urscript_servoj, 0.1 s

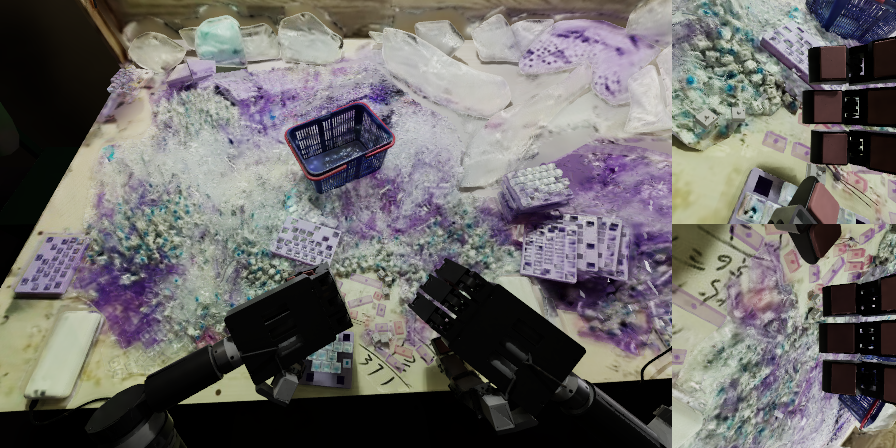R joints 98 -61 -131 -80 -5 -36 7, 327 -180 105, 1 85 -53, 99 5 11, 36, tips -23 92 161, -34 129 158, -38 149 132, -36 167 106. L joints 79 94 118 47 -128 -45 -12, 358 32 52, -19 -66 -73, -94 33 -5, 18, tips -18 -100 155, -33 -119 139, -41 -134 111, -39 -153 86. Camera 215 1 619, 53 -3 -85, -3 -100 2
servoj([1.7173, -1.0731, -2.2803, -1.3916, -0.0904, -0.6365, 0.1265]) # right
rq_move(177) # right
set_thumb([-0.023, 0.092, 0.161]) # right
set_index([-0.034, 0.129, 0.158]) # right
set_middle([-0.038, 0.149, 0.132]) # right
set_ring([-0.036, 0.167, 0.106]) # right
servoj([1.3728, 1.6443, 2.0640, 0.8168, -2.2330, -0.7939, -0.2089]) # left
rq_move(218) # left
set_thumb([-0.018, -0.100, 0.155]) # left
set_index([-0.033, -0.119, 0.139]) # left
set_middle([-0.041, -0.134, 0.111]) # left
set_ring([-0.039, -0.153, 0.086]) # left

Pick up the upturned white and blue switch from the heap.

rq_move(179) # right
set_thumb([-0.022, 0.092, 0.161]) # right
set_middle([-0.038, 0.148, 0.132]) # right
servoj([1.3925, 1.6564, 2.0600, 0.8319, -2.2263, -0.7673, -0.1939]) # left
rq_move(219) # left
set_index([-0.034, -0.119, 0.139]) # left
set_middle([-0.041, -0.134, 0.112]) # left
set_ring([-0.039, -0.153, 0.087]) # left
